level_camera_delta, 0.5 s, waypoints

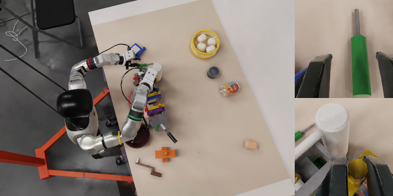R 31 1166 475, 36 64 68, 88 0 -47, 12. L -52 1357 652, 83 53 16, 18 2 -98, 32. Camera 1413, 0 95 30, 100 0 0

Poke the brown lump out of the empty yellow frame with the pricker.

R500500500500500500488 L500499500499499499501
